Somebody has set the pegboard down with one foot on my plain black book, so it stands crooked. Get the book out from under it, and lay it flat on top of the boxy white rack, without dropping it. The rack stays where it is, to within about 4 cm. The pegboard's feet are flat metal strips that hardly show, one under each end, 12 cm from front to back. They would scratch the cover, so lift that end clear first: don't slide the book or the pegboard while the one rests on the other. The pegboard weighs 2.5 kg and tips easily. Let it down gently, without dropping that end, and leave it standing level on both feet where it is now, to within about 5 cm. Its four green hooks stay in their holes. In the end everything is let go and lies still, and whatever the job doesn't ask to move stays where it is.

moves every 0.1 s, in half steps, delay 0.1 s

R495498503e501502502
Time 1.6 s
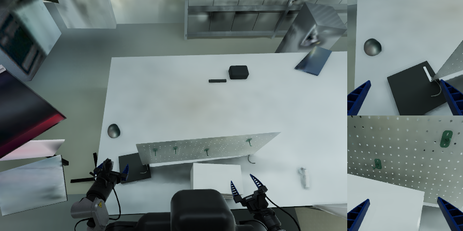C562 R586760303468527591594501533102e587719180 L429764320516557581598500481102e439756211

R485494510503496505500e509510506
R468488520506490510500e516520517
R449484530505484512500e524530525
R432476536506478516500e532538535
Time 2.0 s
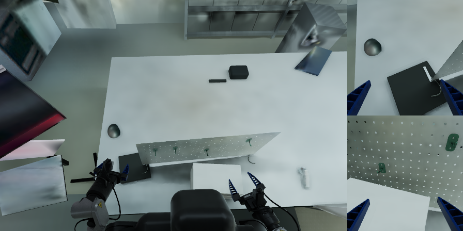C562 R580759306461523589592506538102e590723183 L429764320516557581598500481102e439756211

R419468540509472519500e538544545
R408462542509468521500e543548557
R398454539509464521500e546550568
R389448534509460519500e547550579
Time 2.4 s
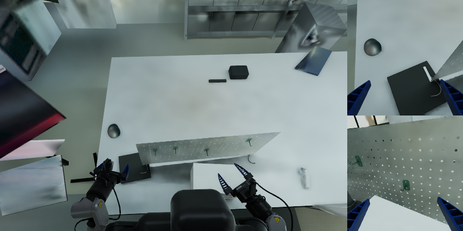C562 R562751314440510579580516558102e597731194 L429764320516557581598500481102e439756211

R385446527508458517500e546546589
R381442518507454514500e547542602
R382442506504450509500e546536614
R387444497503448503500e541526623
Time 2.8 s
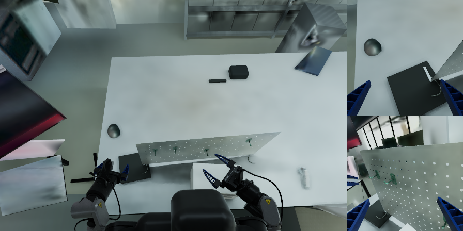C562 R538740318417501556555522581102e607739213 L429764320516557581598500481102e439756211

R395446488504450499500e538516628
R405452483504452493500e535502632
R415460477502452486500e530488634
R428468476501456480500e524474635
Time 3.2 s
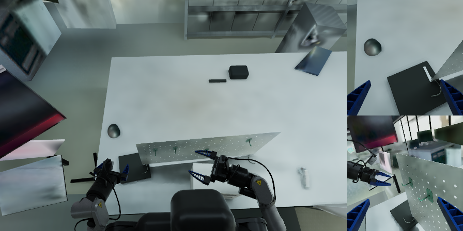C562 R518731314403504524524521595102e613740238 L429764320516557581598500481102e439756211

R442476478503462474500e519462629
R455480482504466470500e515450622
R468484489505472466500e511438615
R480488499507480465500e507428603
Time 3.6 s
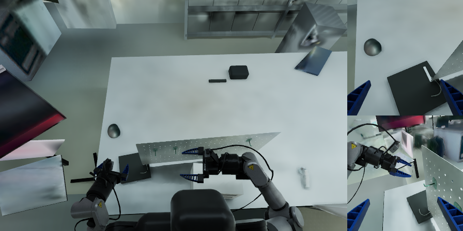C562 R509727310403524500505519598102e617731263 L429764320516557581598500481102e439756211

R491488504507486465500e503422590
R499488512508490463500e499418581
R507486520510496463500e498416570
R514480526511502468500e498418553
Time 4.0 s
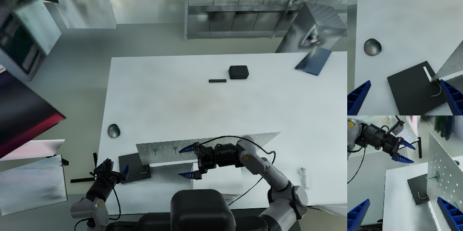C562 R508725312413549495502514599102e617716279 L429764320516557581598500481102e439756211

R517478527510506470500e497420541
R521476530510508472500e497424532
R521474530511508476500e496432524
R521472529512510480500e498442516
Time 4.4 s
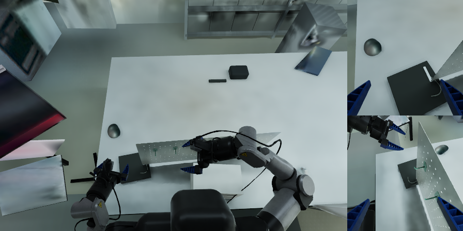C562 R512721318424565503510507599102e617701287 L429764320516557581598500481102e439756211

R519476524509510484500e499450510
R516478519507508488500e498460506
R512484516505506491500e499472502
R508490510503504495500e500482500
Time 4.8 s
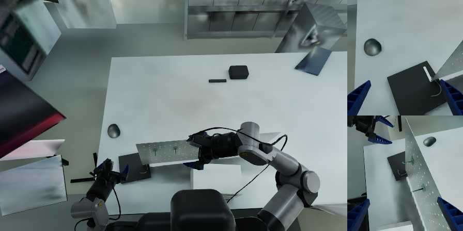C562 R515716322431571511516501599102e616693289 L429764320516557581598500481102e439756211

R503496505e502494499
hold
hold
hold
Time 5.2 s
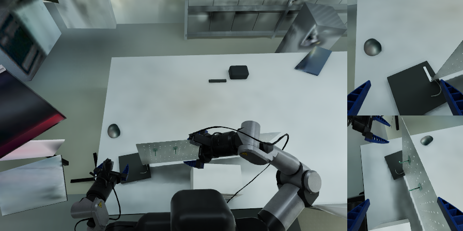C562 R516716322431572512517500599102e616692289 L429764320516557581598500481102e439756212

hold
R501504511500494500460 L501508504498500501468
R500508523500488500460 L499514510494500500467
R497508526498486501463 L501516513492500500480e458486501
R495508526498484501482e486486513 L500516515491500502500e450480495
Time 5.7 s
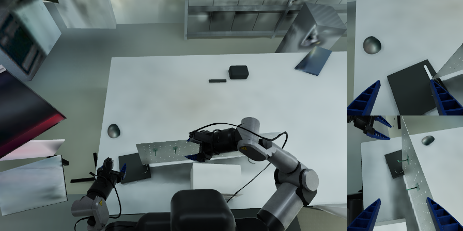C562 R516717326431572507510499600058e614692291 L429766322515559579598499482070e437755213

R495508526499486502493e489478511 L502522509491500504500
R498508531500488500500 L501520511493500502500
R495508528500486500500 L503518513494500500500e463486507
R493510527498486499500 L500518515492500500500e455480506
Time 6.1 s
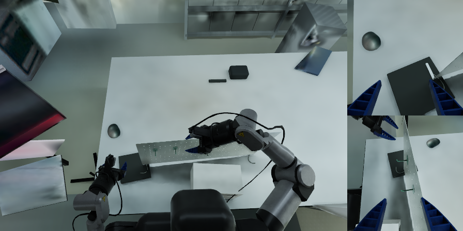C562 R515719331430572499498499600052e610690294 L429769324514564576599499483070e431753214

R493510525498486499500e477482517 L499522510491500504500
R492506521499488502500e485474510 L499516510493500502500
R492512521500494500489 L503516513494500500500e471488515
R488518515500496500489 L500520515492498500500e467484516
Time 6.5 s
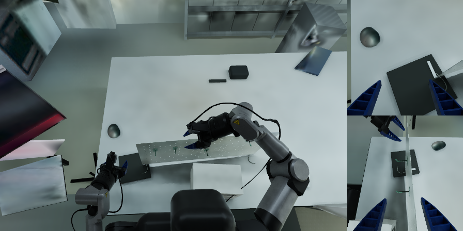C562 R514721336431572493490500600047e606689297 L428773326513568572599499484070e425751217

R483522510500496500494 L500522515491498502500
R483522510500496500500e487492509 L500520515491498502500
R488514507e493484504 L501512511e476488512
R490516506500500500489 L501512511496500501500e472484511
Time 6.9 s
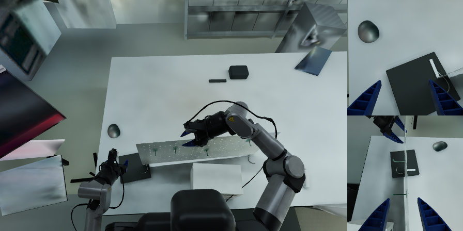C562 R511725337431572491487500599041e603689299 L428777329511572569599499485070e421750221

R486518505500500500489 L501520513493498502500
R481522503500500500494 L500524516491496502500
R481522501 L502520517494498500500e481490526
R482520499e493494504 L500520515494498500500e477486523
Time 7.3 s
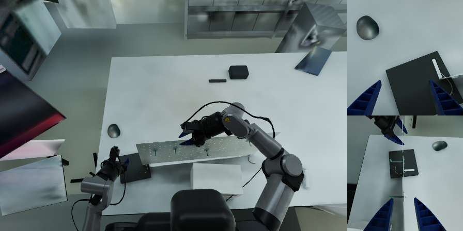C562 R508729338431572492488500599031e602689300 L428781332509575565599499488070e418748225

R480518497e493492504 L500524515491496502500
R484518498 L501524519491496502500
R486514498 L502518517494498500500e484490527
R490508497500498500469 L500518515494496500500e482486522
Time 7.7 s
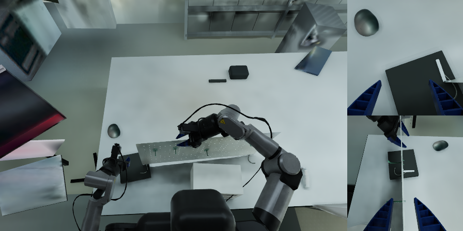C562 R505732338431572492488500599031e601689300 L428786335507579561600499490070e415747230

R497502497500498500469 L498522516494496500500
R498500499500500500483 L502524517494496500500
L500518515494496500500
L502518515494496500500e491490527
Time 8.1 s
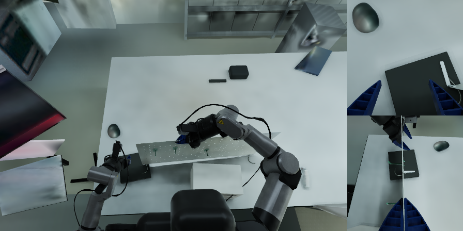C562 R505733338431572491488500599001e600689301 L428790338505582557600499493070e414746235

L500520516494494500500e488488528
L499524518495494503500
L502520517496494501500
R500498500e502488499 L502520515494494498500
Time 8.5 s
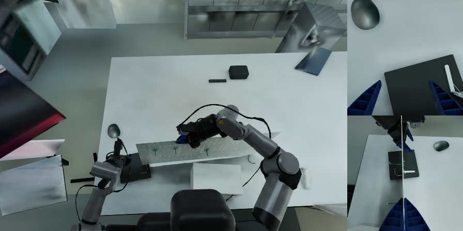C562 R505733338431572491488500599001e600689301 L427795341502584554600499498070e413745241

R500496500e502484499 L500520516494494500500e495492528
R500494500 L502522517496494501500e495490528
R500492500 L500518515498496501500
R501490498 L500520515496494501500
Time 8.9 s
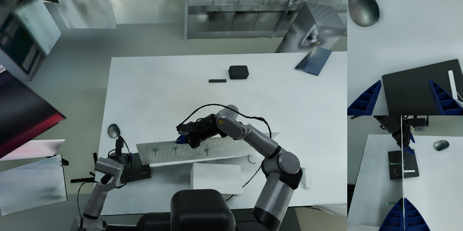C562 R505733338431572492488500599001e600687300 L427799344499586551600499503070e414745246

R502488499 L501520519496492499500
R504486501499500504500 L502520517496492499500
R504484501 L500520515496492499500e500492525
R503484503 L503518513496494499500e498490524
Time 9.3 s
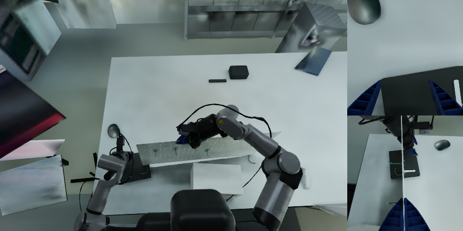C562 R505733337431572491487501599001e600687300 L427804347497588548600499509070e416746250

R503482503 L498514514498496501500
R503480503 L501512513498494501500
R501480504 L503512511498494499500
R499480504502500507499 L502512509498496499500
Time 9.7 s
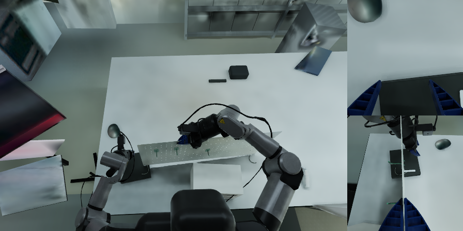C562 R506733337432572490487501599001e601687300 L427806349494588546599499513070e417745253

R499478504502500507499 L500512508498496499500e498492516
R498478506e505484497 L502508509e496490514
R497478505e503482497 L500506508499498502500
R496478507 L500506506498496501500
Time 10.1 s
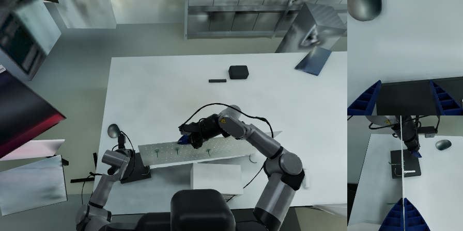C562 R507732337431572490486501599001e602687300 L427809350493589545599500516070e417744256

R496478507 L502506507
R496476507 L500506506500498500500
R496476507 L500506506500496500500
R497480503 L500506506
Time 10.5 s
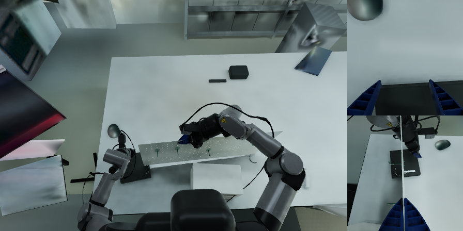C562 R507732338431572490487501599001e602686299 L427810351492589544598500518070e418744257

R496480501 L500506506e495492511
R495480503 L501506504498498499500e495490511
R495482503 L498506506
R495480503 L500506506500496500500
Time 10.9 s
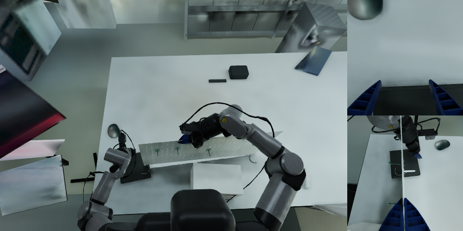C562 R508731338431572490487501599001e602685299 L426811352491590543598500520070e418744259

R497480503 L501506504
R497480503 L502506507500498500500
R495484503501500504499 L500504506
R496486501 L503502505
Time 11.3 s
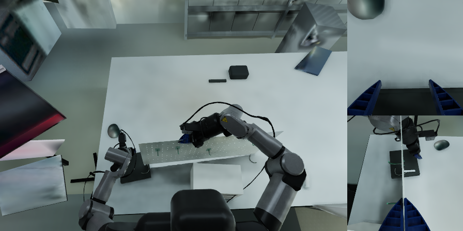C562 R508731338431571490487501599001e602685299 L427813353490590543598500521070e419744260

R494486500
R494488500
R496492501
R498496501
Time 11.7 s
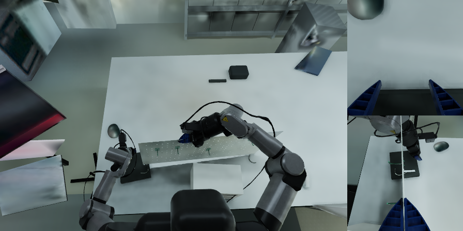C562 R508729338430571490487501599001e602685299 L427813353490590543598500522070e420744260

R498498499
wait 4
L505530497
L509558496
L508546492
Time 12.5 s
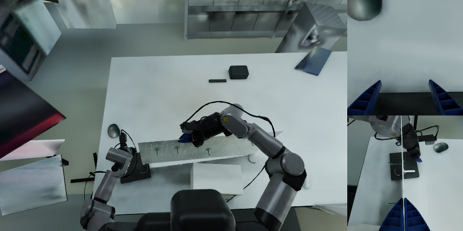C562 R507729338430570491487500599001e602685299 L428818354491589544598500521070e421745260

L503518480
L503502474
L512502449498506499500
L518502432498510499500
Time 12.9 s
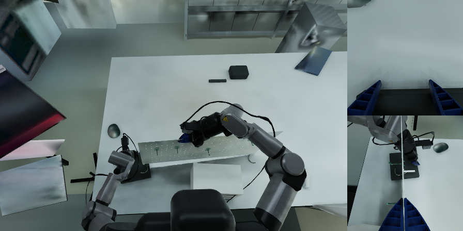C562 R507729338430570491487500599001e602685299 L430819349492589544598499519070e421747256

L513508445496508501500
L511510443496508501500
L514504433498512501500
L517508422498512501500
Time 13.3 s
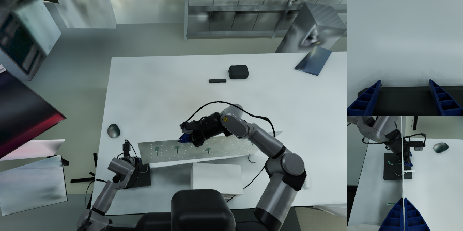C562 R507729338430570491487500599001e602685299 L434819339495589545599500512070e417747246

L516508419498512499500
L514508417496514499500
L510508418496514501500e490494431
L509506420498512501500e492492430
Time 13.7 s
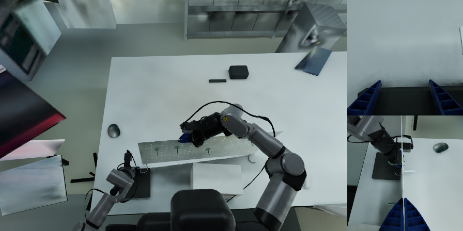C562 R507729338430570491487500599001e602685299 L437819324499589545600500502070e413745233

L510506418498510499500
L507506419498512499500
L505506419498514501500
L501506418496514501500
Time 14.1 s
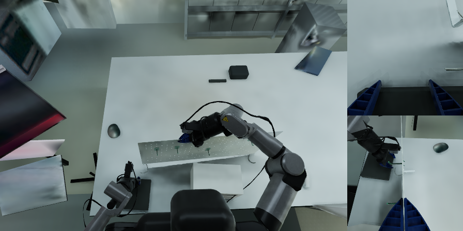C562 R507729338430570491487500599001e602685299 L439819309503589545600500493070e411742221

L500506438496508501500
L499506444496506501500e500482454
L501502449498508499500
L499504458
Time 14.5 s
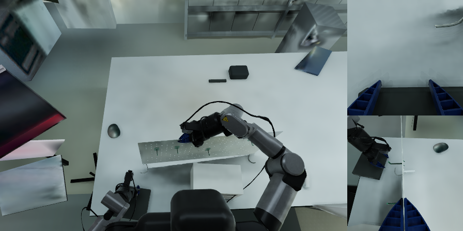C562 R507729338430570491487500599001e602685299 L440819299506589544599500487070e409737213

L497494481
L499480498
L498460499
L497448495
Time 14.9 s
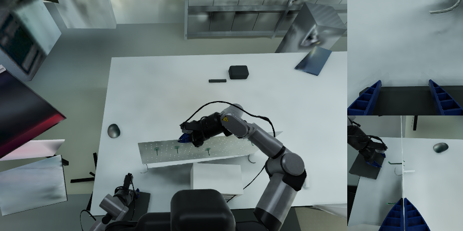C562 R507729338430570491487500599001e602685299 L440816296507590543599499486070e408734210

L497468495
L497492495
L497500495
L499500496
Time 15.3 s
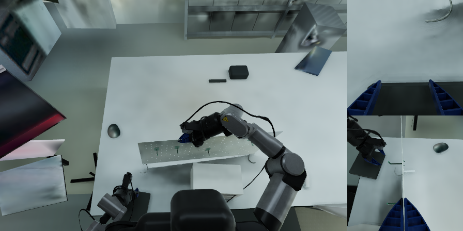C562 R507729338430570491487500599001e602685299 L439812296506590543599500486070e406731209

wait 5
R496506501 L499498487496498491500
R492512500 L500494475493492481500
R490516499501500496500 L497492474493490481500
R490518497 L499494473491490479500
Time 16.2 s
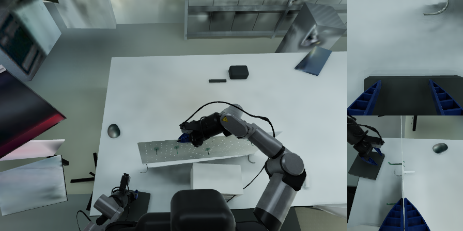C562 R506730338430570491488500599001e602685299 L440810292514591540599489491070e404727208

R490518497 L499494473491490479500
R490518499501500496499 L495494474491490481500
R490518499 L497494472493490480500
R490518497502498494499 L495494472493490480500
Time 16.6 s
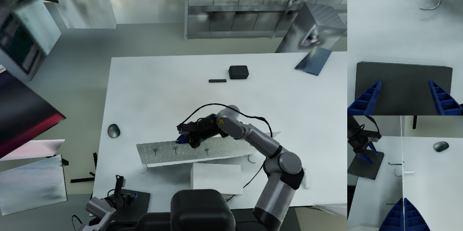C562 R504733338431572491488500599001e600686300 L441809286526590536596472499070e401720206

R492516500 L496496470491490479500
R494514500 L495494474495488480500
R496512501501500496499 L495496472497486481500e502474478
R496514501 L496498470496488482500
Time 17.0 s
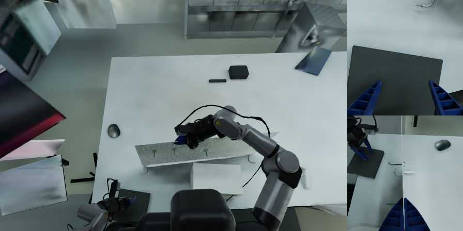C562 R503735338432573491487500599001e599686301 L441807280538586535590457508070e399712203

R496514499 L495496472496488482500
R496512499 L497496472499486481500
R496512499501500496500 L497498472501486482500
R498514499 L497498472503484482500
